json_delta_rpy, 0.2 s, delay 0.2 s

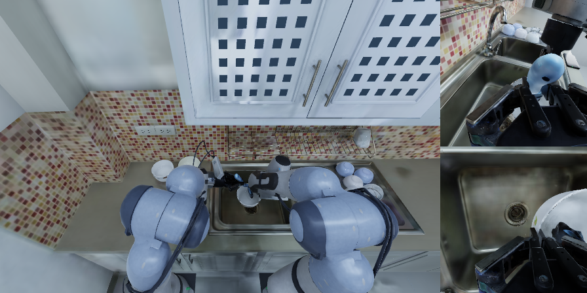R 437 -203 101, 6 14 -99, 1 99 14, 6. L 467 -87 197, 15 -93 -35, -96 -22 19, 25. Camera -103 11 1077, 69 1 -72, 0 -100 -2

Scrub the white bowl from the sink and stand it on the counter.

{"right": {"position": {"x": 0.3, "y": 0.0, "z": 0.5}, "grip": 0.00}, "left": {"position": {"x": -21.8, "y": -11.9, "z": 0.7}, "rotation": {"roll": -0.1, "pitch": -0.1, "yaw": 0.2}, "grip": 0.00}}
